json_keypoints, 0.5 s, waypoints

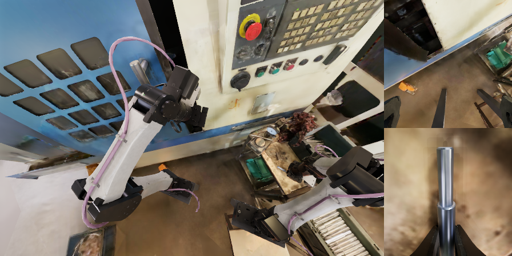R 283 -388 13, -1 0 -100, -96 30 1, 13. L 275 157 476, 43 1 -90, 2 -100 0, 90. Camera 57 0 894, 35 29 -89, 34 -93 -17
{"right": {"points": [283.2, -388.0, 133.1, 298.3, -392.5, 13.0, 266.7, -382.6, 13.2]}, "left": {"points": [222.9, 156.1, 583.6, 276.0, 102.4, 475.5, 273.9, 212.0, 475.5]}}

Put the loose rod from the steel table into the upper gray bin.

{"right": {"points": [294.4, -392.7, 283.6, 307.5, -401.3, 164.2, 290.5, -390.9, 163.2]}, "left": {"points": [222.9, 156.1, 583.7, 276.0, 102.5, 475.5, 273.8, 212.1, 475.5]}}
